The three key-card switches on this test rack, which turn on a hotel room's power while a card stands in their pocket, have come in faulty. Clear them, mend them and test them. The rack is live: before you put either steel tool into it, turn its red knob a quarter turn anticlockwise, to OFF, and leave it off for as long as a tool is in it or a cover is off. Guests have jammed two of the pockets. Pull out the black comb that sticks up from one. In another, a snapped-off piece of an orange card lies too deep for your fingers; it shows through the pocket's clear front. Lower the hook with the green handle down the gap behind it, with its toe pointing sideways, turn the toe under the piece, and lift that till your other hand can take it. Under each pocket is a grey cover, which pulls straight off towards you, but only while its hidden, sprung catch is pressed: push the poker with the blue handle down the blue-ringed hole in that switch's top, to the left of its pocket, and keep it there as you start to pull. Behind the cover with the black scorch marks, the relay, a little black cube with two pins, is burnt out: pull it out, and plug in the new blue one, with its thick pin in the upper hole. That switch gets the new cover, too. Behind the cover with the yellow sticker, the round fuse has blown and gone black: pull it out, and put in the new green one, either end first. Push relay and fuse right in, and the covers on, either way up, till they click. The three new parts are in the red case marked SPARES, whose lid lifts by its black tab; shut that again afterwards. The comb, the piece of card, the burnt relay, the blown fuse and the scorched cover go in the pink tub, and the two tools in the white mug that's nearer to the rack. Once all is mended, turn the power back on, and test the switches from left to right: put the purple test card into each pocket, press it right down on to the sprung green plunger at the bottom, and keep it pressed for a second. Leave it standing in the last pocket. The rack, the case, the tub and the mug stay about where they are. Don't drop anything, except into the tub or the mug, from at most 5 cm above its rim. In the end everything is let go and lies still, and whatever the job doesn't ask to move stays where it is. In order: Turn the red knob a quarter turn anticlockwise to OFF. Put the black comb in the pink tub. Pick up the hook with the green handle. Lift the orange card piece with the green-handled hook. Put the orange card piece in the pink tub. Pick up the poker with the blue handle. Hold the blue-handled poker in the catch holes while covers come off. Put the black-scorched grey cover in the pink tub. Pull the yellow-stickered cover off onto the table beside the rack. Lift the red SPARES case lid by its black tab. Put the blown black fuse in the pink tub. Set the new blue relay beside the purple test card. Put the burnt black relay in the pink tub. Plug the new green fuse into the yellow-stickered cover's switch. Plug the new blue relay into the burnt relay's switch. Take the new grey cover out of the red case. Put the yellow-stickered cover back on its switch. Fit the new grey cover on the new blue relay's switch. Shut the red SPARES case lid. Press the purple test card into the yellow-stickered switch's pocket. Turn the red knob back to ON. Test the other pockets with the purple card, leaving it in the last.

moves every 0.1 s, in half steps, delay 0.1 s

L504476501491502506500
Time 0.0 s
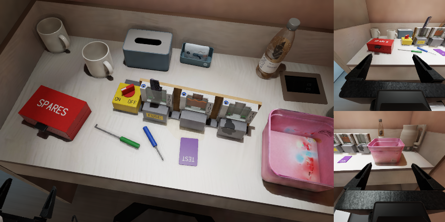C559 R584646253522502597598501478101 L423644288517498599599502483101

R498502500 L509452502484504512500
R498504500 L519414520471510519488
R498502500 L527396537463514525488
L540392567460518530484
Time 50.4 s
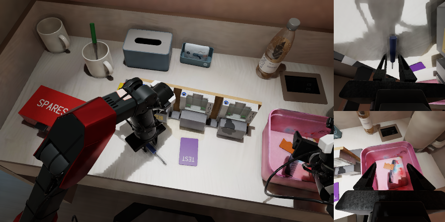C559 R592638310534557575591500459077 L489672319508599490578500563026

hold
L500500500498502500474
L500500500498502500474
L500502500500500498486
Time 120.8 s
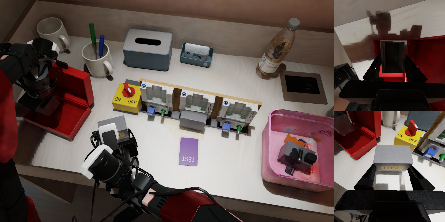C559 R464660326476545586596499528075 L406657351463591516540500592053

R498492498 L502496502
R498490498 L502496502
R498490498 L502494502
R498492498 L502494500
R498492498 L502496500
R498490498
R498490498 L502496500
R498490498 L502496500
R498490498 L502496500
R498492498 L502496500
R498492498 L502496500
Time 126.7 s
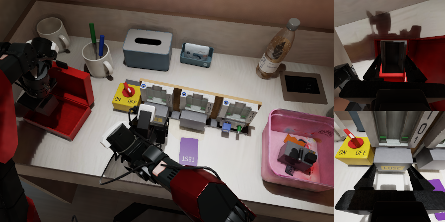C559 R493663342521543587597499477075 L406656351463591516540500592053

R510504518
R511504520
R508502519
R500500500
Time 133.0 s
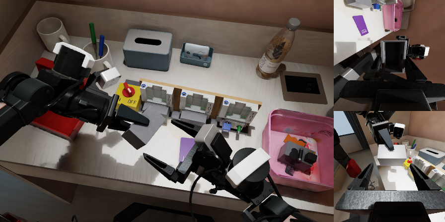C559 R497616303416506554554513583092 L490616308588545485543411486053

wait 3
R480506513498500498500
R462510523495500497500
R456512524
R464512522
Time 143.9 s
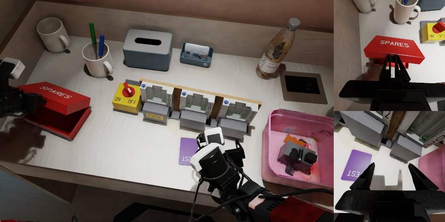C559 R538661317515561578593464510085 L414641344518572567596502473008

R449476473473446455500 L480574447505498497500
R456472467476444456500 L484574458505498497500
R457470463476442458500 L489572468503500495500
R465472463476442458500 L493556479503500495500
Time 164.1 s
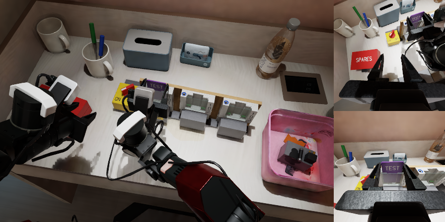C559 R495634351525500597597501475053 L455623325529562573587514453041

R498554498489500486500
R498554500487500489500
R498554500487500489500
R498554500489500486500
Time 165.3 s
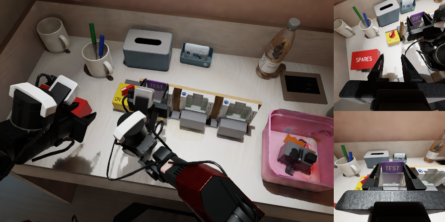C559 R495634351525500597597501475053 L455623325529562573587514453041

R500472498
R499466496505500503500
R499466496
R499464496
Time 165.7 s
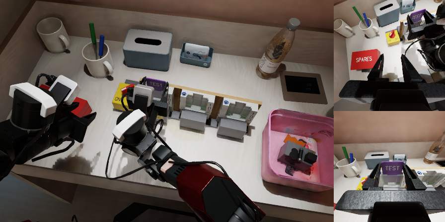C559 R495631351525499597597501475053 L455623325529562573587514453041

R499458496
R499454496
R499454496
R499456496
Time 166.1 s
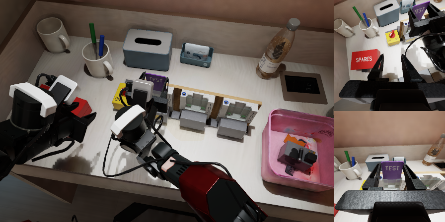C559 R495626351526499597597501474053 L455623325529562573587514453041

R500452498500498502500
R500448498498498500500
R524456490
R549466483500500502500
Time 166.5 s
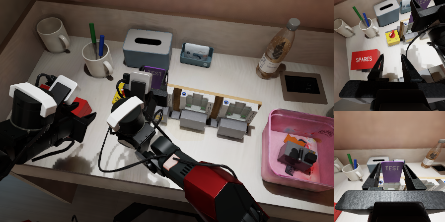C559 R495619351524500597597500476053 L455623325529562573587514453041

R590480473
R616480468
R619480463
R607478466
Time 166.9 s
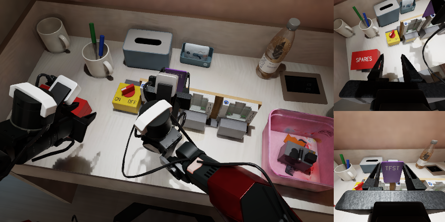C559 R510618348524501597597500476053 L455623325529562573587514453041

R568492474
R537508483
R512510491
R503506495
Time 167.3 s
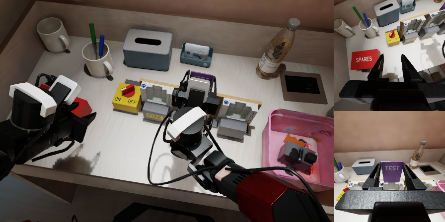C559 R523617344525499597597501475053 L455623325529562573587514453041

hold
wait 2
R499506496
R501512496504500499500
R501512496
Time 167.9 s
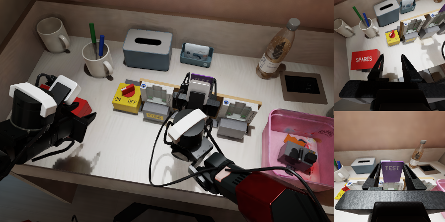C559 R523618343525499597597501475053 L455623325529562573587514453041

R502514498
R500518500
R500516500
R500516500
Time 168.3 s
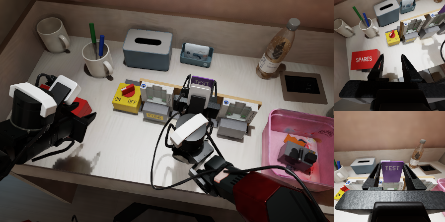C559 R523620343525497597597502475053 L455623325529562573587514453041

R500518500
R500518500
R500520502
R498526502
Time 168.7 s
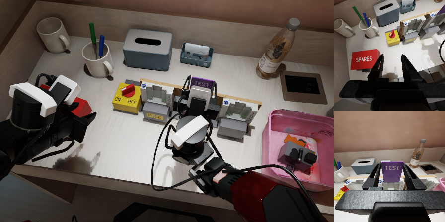C559 R523620343525496597597503475053 L455623325529562573587514453041

R498526502
R498532502495500497500
R498528502
R500520502
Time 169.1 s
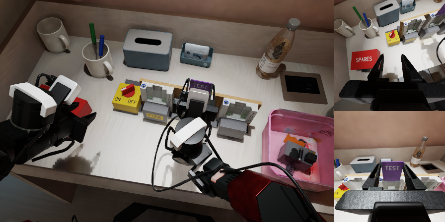C559 R523624343524497597597502476053 L455623325529562573587514453041

R500516500
R500516500
R500516500
R500518500
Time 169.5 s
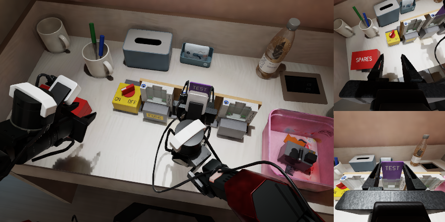C559 R523627344524497597597502476053 L455623325529562573587514453041

R500518500
R500516500
R500510500
R500506500
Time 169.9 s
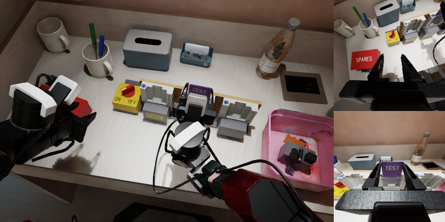C559 R523629344524498597597501476053 L455623325529562573587514453041

hold
hold
R500514500
R500526500
R500540500495502495500
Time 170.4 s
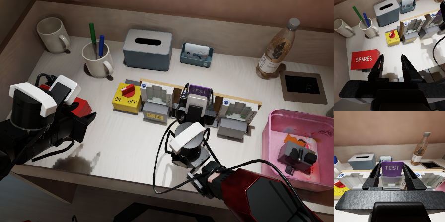C559 R523630344525497597597503476053 L455623325529562573587514453041

R500546500490502492500
R500546500488500491500
R500548498487500489500
R502544498488500491500
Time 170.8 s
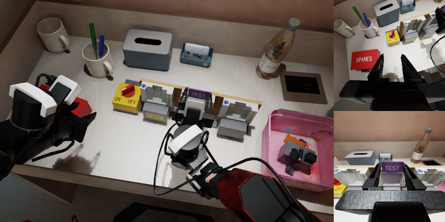C559 R523634344525499597597500475053 L455623325529562573587514453041

R502542498488500491500
R500542498488500491500
R502542498488500491500
R502542498488500491500
R502542498488500491500
R502542498490502490500
R502542498490502490500
R500542500488500491500
R500542500488500491500
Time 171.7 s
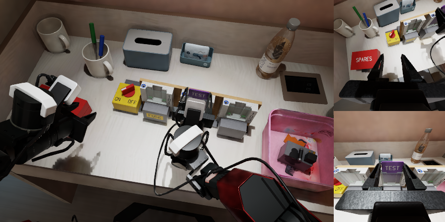C559 R523634344525498597597501475053 L455623325529562573587514453041

R500542500488500491500
R502542498488500491500
R502542498488500491500
R502542500488502491500
R502520500494502493500
R500500498500500498500
R500484498502500502500
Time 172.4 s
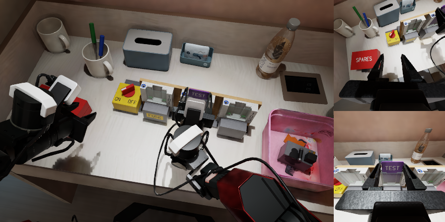C559 R523634344525498597597500475053 L455623325529562573587514453041

R500470498505500505500
R500462498505500505500
R500462498
R500456498
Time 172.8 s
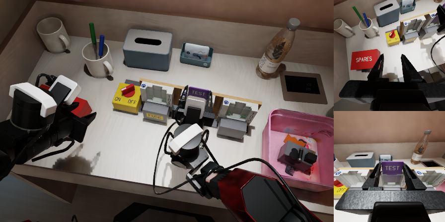C559 R523631344525498597597501475053 L455623325529562573587514453041

R502454498
R502454498
R502454498
R500452498
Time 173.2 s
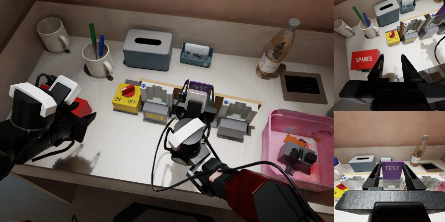C559 R523625344525498597597501475053 L455623325529562573587514453041

R500452498
R517452494500500500500
R535456490
R577466478
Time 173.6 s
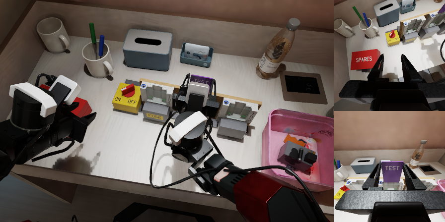C559 R524617343524498597597500476053 L455623325529562573587514453041

R612480469
R625486463
R619484463
R580496474
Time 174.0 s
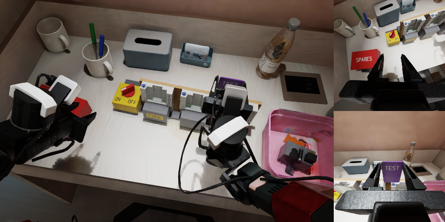C559 R544616338524499597597500476053 L455623325529562573587514453041

R547510483
R517512492
R505508497
hold
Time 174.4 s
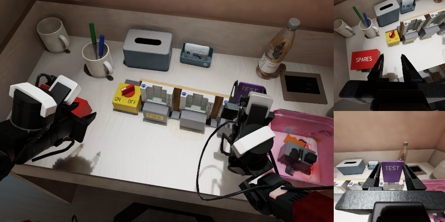C559 R550616336525498597597501475053 L455623325529562573587514453041

hold
R502504500
R504512501498500498500
R502512502
R502514502
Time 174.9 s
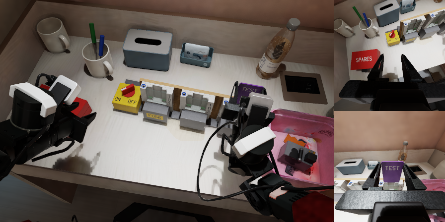C559 R551617336525498597597501475053 L455623325529562573587514453041

R502516500
R502516500
R500516502
R500516502
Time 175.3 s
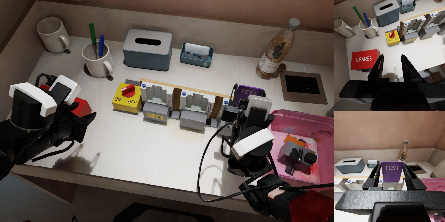C559 R551619336525498597597501475053 L455623325529562573587514453041

R500516502
R500516502
R500520502
R500520500
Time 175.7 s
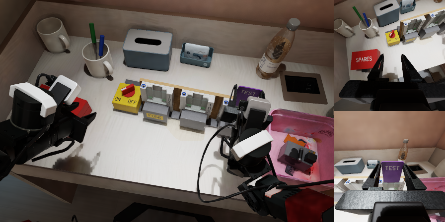C559 R551620336525497597597502475053 L455623325529562573587514453041

R500524502
R498530502495500497500
R498530502493500495500
R498528502495500497500
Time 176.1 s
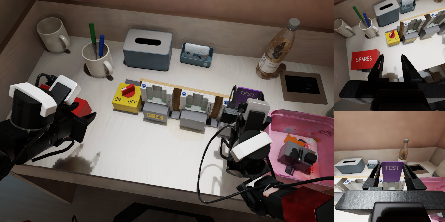C559 R551623336525497597597502475053 L455623325529562573587514453041

R498518502
R498518500
R498512500
R500504500
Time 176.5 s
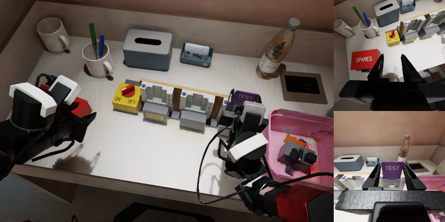C559 R551626337525498597597501475053 L455623325529562573587514453041

hold
hold
R500514500
R500528500
R498538500
